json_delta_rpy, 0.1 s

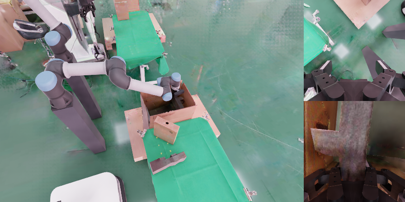R 901 -282 41, 8 1 -100, -99 -15 -8, 35. L 332 241 624, 3 -1 -100, -69 -73 -1, 85. Camera 430 -1066 1187, 18 57 -80, 96 -30 0

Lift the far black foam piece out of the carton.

{"right": {"position": {"x": -6.3, "y": 0.5, "z": 31.5}, "rotation": {"roll": -0.1, "pitch": 0.6, "yaw": 0.0}, "grip": 0.00}}
